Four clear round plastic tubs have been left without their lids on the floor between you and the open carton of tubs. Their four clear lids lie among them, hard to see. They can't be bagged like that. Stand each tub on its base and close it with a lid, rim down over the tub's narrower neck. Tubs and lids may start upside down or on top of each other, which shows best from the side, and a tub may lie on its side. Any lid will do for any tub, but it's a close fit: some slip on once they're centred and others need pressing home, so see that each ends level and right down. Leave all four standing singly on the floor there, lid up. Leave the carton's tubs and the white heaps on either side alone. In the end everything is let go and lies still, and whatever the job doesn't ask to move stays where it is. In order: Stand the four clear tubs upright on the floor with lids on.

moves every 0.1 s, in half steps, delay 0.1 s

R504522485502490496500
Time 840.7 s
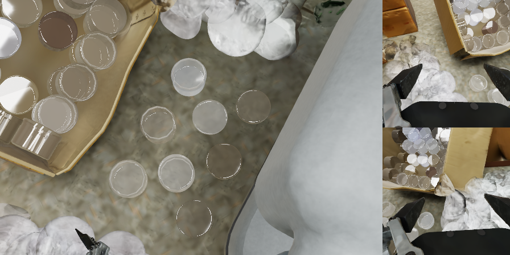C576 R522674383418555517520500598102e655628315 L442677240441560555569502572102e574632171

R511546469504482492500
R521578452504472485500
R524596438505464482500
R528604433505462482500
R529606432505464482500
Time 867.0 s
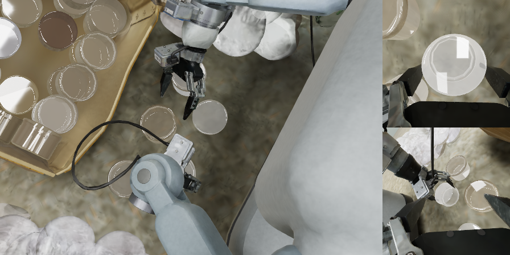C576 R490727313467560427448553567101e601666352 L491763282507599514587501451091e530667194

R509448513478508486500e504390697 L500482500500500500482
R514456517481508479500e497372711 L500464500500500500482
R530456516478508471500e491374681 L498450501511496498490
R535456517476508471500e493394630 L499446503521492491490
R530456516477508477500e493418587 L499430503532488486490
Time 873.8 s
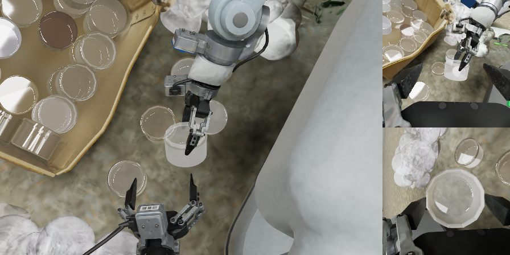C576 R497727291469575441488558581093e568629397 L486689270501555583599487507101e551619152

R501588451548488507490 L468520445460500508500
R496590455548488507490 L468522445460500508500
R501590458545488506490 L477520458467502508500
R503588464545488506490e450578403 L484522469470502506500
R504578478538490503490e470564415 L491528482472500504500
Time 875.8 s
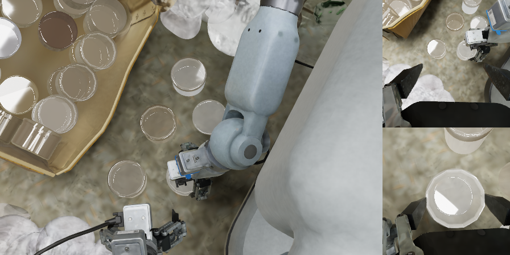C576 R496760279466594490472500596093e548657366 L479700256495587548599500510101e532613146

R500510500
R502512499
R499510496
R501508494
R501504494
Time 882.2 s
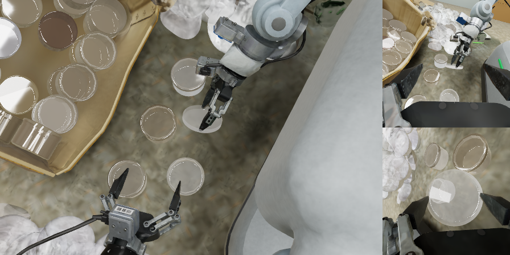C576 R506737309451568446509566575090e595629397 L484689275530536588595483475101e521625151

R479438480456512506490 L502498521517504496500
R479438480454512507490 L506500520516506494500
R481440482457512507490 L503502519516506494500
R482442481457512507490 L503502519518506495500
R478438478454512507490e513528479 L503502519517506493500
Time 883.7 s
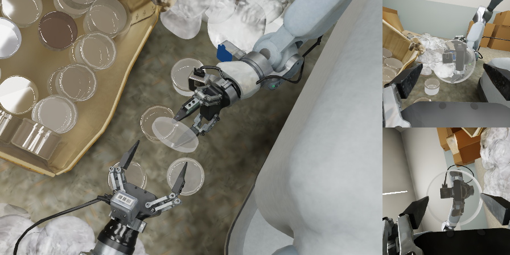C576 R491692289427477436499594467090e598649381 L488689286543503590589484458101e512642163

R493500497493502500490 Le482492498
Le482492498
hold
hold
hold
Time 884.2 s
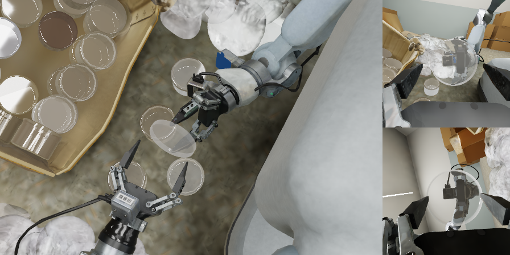C576 R490692288426474438498593463090e597652378 L489690286544502590589484457101e510642163

hold
hold
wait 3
L502498503
L506496508
L513502516
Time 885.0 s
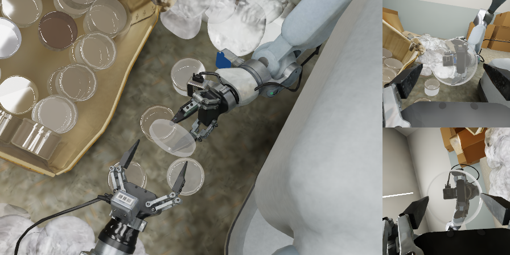C576 R490692288426474438499593463090e597651378 L488689286543502590589484458101e510642163

L517508522e488504508
L517508525e487506509
L516506521
L510504515
L508500512
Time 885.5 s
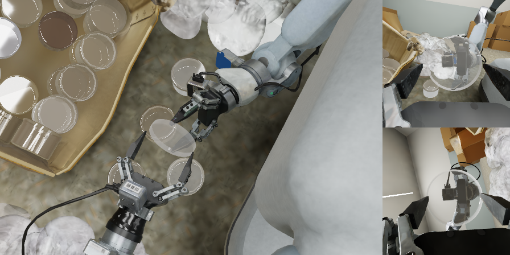C576 R490692288426474438499593463090e597651378 L491691291543503590589484458101e509643164

L503500505
L504500502
L501500502502502499471
L501500502502502499471
L501500502500500500479e493496497
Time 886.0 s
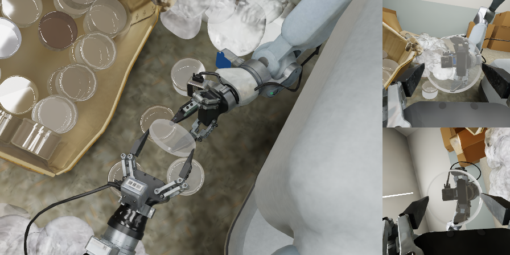C576 R490692288426474438499593463090e597651378 L492691292544502590589484457093e509643165

L501500502500500500481e493494497
L500498500500500500481
L500500500500500500481
R501500497501500502514
R501500497501500502513
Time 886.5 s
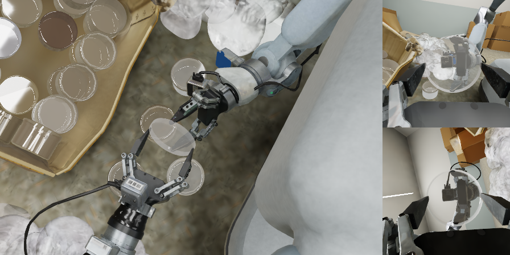C576 R490692288426474438498593463092e597651378 L492692292544502590589484457092e508643165

R501500497500500500510
hold
hold
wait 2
R505504511 L497496492
R511508519 L493492486
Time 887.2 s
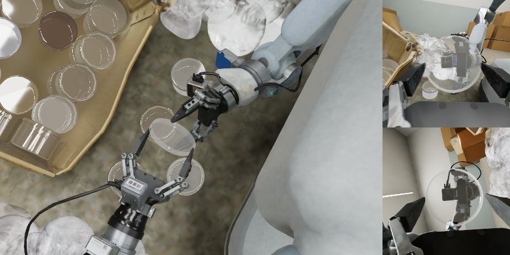C576 R490692288426473438498593463101e597651379 L492691292544502590589484457092e508643165

R516514528513496501500 L496504486497502502490
R519516528523492502500 L500518493492502506490
R522508543537490504500 L503536493483502511490
R527504547545488506500 L507546493478502514490
R531496554546486508500 L511550491477504516490
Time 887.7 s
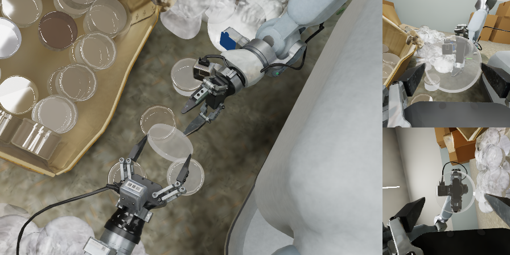C576 R496696298431489428498599487101e601640387 L491698289544515588590486458092e506639163

R533490550546486508500 L512552489476506514490
R533490553546486508500e539420534 L511552491474504515490
R532488551545486506500e539422527 L509552492475504517490
R530486552545486506500 L513550491477506516490
R533486550546486508500 L512552492475504517490
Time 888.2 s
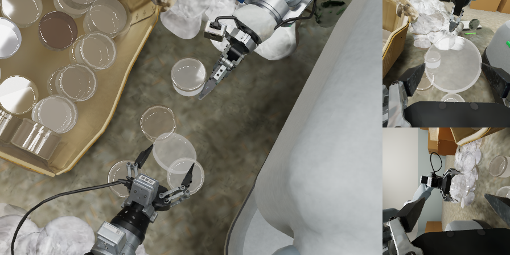C576 R505697310440516421494597525101e609621396 L493711287543540581590489457092e504636161

R532488551546486508500 L508550494476504518490
R531488549546486508500 L510548493477506516490
R531488549546486508500 L510550493477504516490
R532488548545484506500 L508552494476504518490
R533488550545484506500 L514550496477504516490
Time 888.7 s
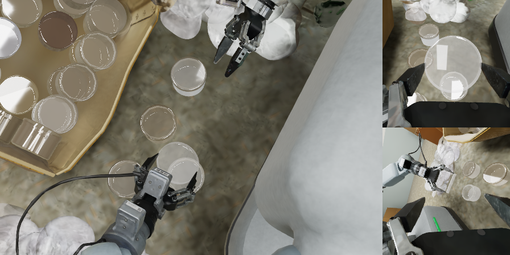C576 R515696325449547428483577562101e617599399 L494726284537564567590494456092e502636161

R532488551546486508500 L511548498477504516490
R532490548546486508500 L509550496475504517490
R531490547546484508500 L511548498477504516490e508532523
R531490549545486506500 L512550497477504516490e509534525
R532490548545486506500 L512550497477504516490
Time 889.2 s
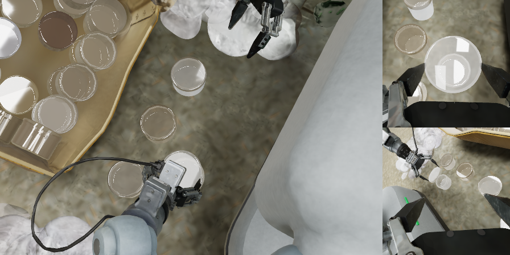C576 R525696341454574450469539587101e624580396 L495742281526585546589498454092e502642166

R527498537540486507500 L509546499478504514490
R521504527537488504500e497458492 L508542502482504512490
R517516515534490504500e489480502 L506534501485504510490
R512524507532488505500 L504528499487502506490
R508522497521492503500 L503518501491500504490e512522518
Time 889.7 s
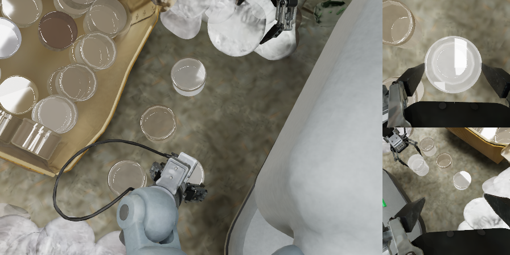C576 R530698350454585473459507591101e625571394 L496751280518593532587500451092e502648172

R504516492512496499500 L501514502495500503490e518518512
R501508494506496498500 L501506502
R499502496 L501504497
hold
hold
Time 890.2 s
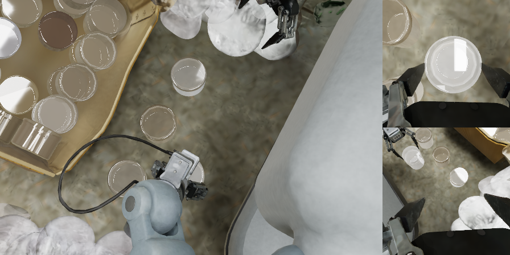C576 R531701349455587478456500590101e624573395 L496753280516594529587501451092e504651175

hold
L503508498
L505514497
L503512498
L503508498
L503504501e518510505
L503504501e521510506
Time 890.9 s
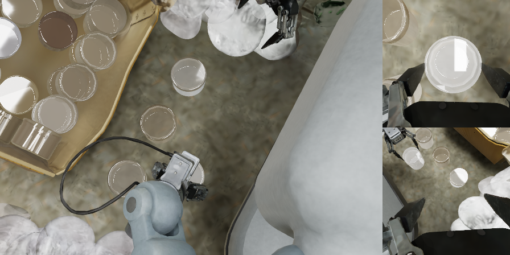C576 R531701349455587478456499590101e624574395 L497755280516594529587500451092e505652175

L500504500
L499504498
L500506500
L500510500
L500512500e520512508
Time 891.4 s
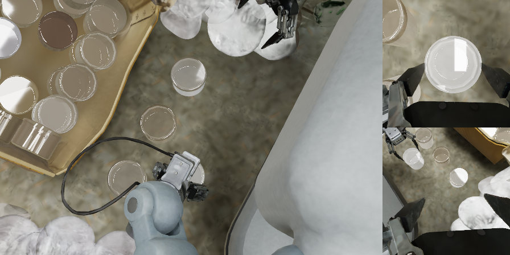C576 R531701349455587478456499590101e624574395 L497757280516594529587500451092e508653176

L500514500e523514509
L500510500
L502506499
L502506499
L502504499
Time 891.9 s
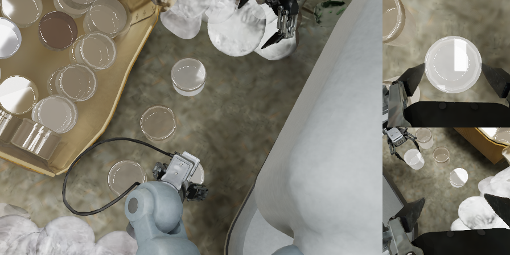C576 R531701349455587478456499590101e624574395 L497758280516594529587500451092e510655177

L502500499e517508503
Le517508503
hold
hold
hold
L502500499500500500514
